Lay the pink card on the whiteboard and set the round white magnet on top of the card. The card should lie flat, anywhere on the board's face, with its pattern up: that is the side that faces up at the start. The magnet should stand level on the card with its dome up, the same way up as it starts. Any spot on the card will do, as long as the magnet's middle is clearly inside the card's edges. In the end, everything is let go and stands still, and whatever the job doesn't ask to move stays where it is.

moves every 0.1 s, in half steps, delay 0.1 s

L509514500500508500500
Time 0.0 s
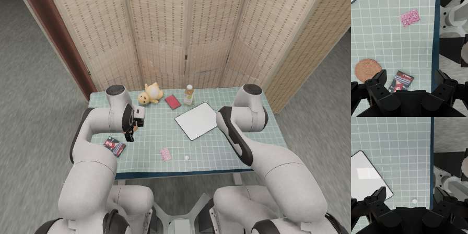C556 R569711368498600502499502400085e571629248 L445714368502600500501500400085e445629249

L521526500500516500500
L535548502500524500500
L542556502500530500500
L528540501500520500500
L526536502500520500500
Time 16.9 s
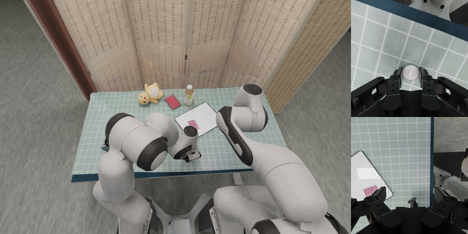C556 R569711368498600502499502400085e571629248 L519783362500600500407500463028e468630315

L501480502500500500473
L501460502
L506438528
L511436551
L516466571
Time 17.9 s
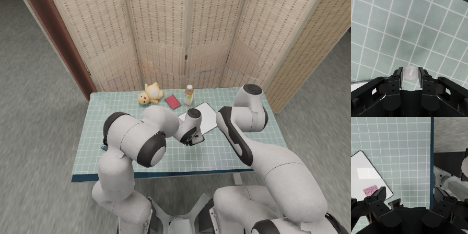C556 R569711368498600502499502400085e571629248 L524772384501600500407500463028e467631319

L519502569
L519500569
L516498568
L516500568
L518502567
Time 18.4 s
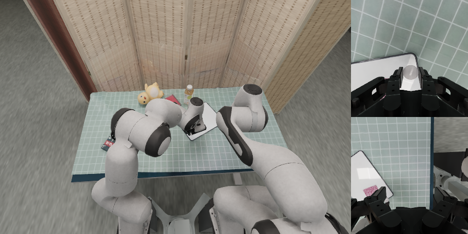C556 R569711368498600502499502400085e571629248 L528772401500600500407500463028e470638328

L519500569
L518502567
L515506562
L514508551
L510506535
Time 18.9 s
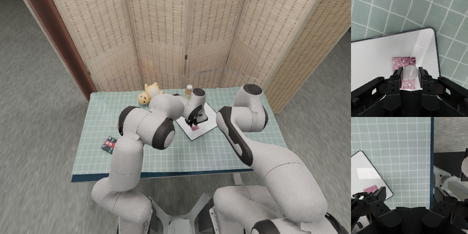C556 R569711368498600502499502400085e571629248 L532773418500600500407500463028e473646337

L506512520
L504520512
L503524510
L503516510
L502510508
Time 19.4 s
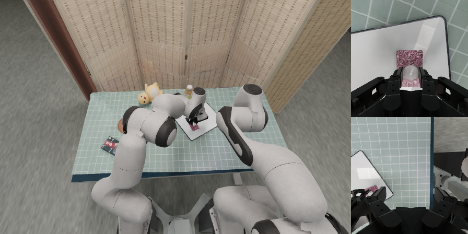C556 R569711368498600502499502400085e571629248 L533777422500600499407500463028e475651342

L502510504
L502514504
L501514502
L501508502
hold
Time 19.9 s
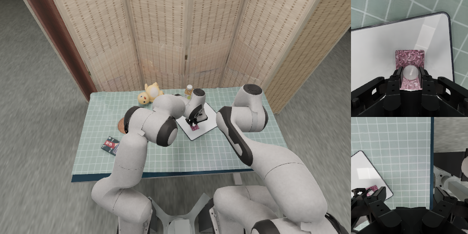C556 R569711368498600502499502400085e571629248 L533781423500600499407500463028e475653343

hold
hold
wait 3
L501500502500500500540
L501500502500500500540
L500498500500500500540
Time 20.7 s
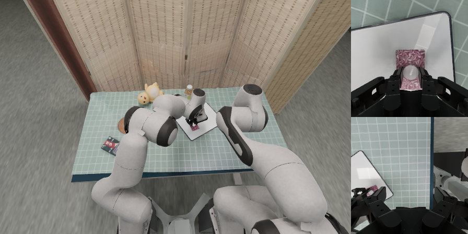C556 R569711368498600502499502400085e571629248 L533781423500600500407500463032e475653343

L500496500500500500540
L499474498500500500540
L499454498500500500532
L500422496500500500524
L500410496498500501515
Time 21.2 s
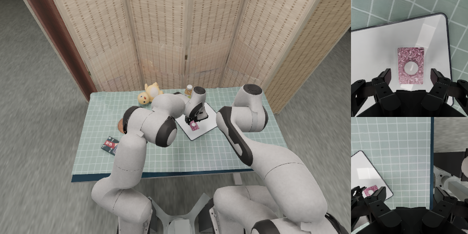C556 R569711368498600502499502400085e571629248 L534772424500600500407500463079e474649340

L498406496498500501506
L497410499
L499434498
L501454497
L501482497
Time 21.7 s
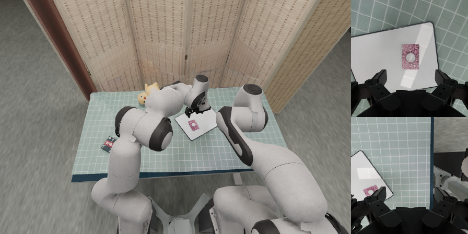C556 R569711368498600502499502400085e571629248 L533753423500600500407500463085e471642334

L500496500
hold
hold
hold
hold
hold
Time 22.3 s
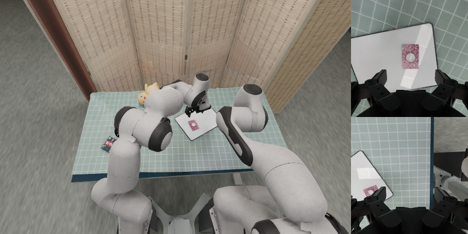C556 R569711368498600502499502400085e571629248 L533751423500600500407500463085e470641333

hold
hold
hold
hold
hold
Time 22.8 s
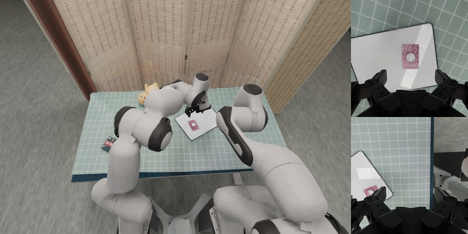C556 R569711368498600502499502400085e571629248 L533751423500600500407500463085e470641333

hold
hold
hold
hold
hold
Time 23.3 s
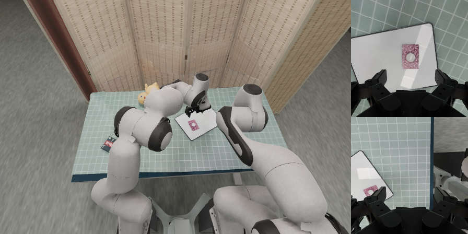C556 R569711368498600502499502400085e571629248 L533751423500600500407500463085e470641333

hold
hold
hold
hold
hold
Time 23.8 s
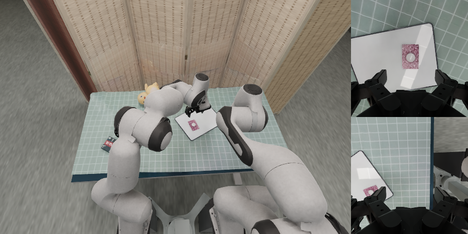C556 R569711368498600502499502400085e571629248 L533751423500600500407500463085e470641333

done
